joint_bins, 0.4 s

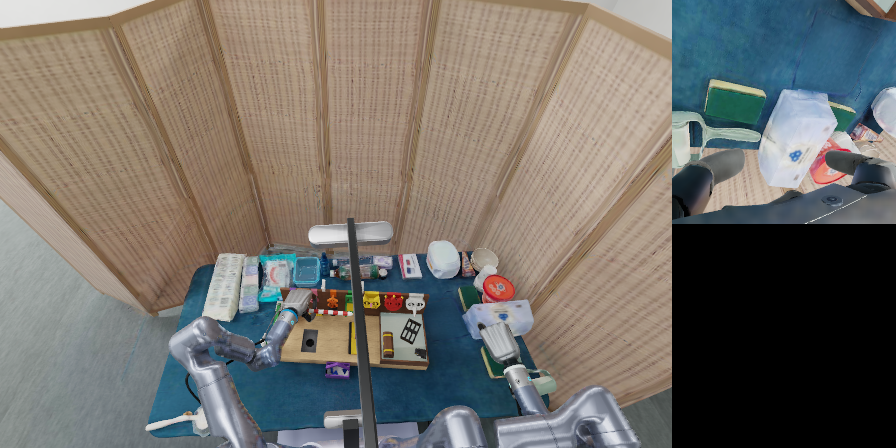R joints 2 -46 3 -107 -90 81 -41, 309 -471 246, 39 -18 -90, 88 37 30, 63, tips -15 88 131, -23 144 135, -28 81 85, -45 82 78, -63 85 73. L joints -78 -58 -5 -118 9 57 28, 451 94 220, -1 -52 -85, 99 -14 8, 13, tips -6 95 114, 14 113 144, 16 84 79, 34 90 74, 51 88 66. Camera -105 22 1252, 69 -2 -73, -5 -100 -2

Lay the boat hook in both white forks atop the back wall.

128 128 128 128 128 128 128 168 128 128 128 128 128 128 128 128 128 128 128 128 128 128 128 94 130 124 165 86 98 140 0 128 128 128 128 128 128 128 128 128 128 128 128 128 128 128
